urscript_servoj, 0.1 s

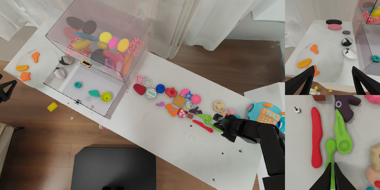R joints -52 70 76 -53 -26 63 3, 359 -554 21, 15 26 -95, 87 -49 1, 5. L joints 17 -34 9 87 41 -29 -50, 522 373 163, 83 -31 -46, -35 -94 0, 68. Camera 339 -188 686, 24 0 -97, 2 -100 1
servoj([-0.9076, 1.2250, 1.3259, -0.9335, -0.4596, 1.0961, 0.0594]) # right
rq_move(241) # right
servoj([0.2990, -0.5851, 0.1578, 1.5149, 0.7216, -0.4989, -0.8648]) # left
rq_move(81) # left

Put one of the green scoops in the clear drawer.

servoj([-0.8962, 1.2440, 1.3365, -0.9270, -0.4391, 1.0995, 0.0516]) # right
rq_move(243) # right
rq_move(78) # left
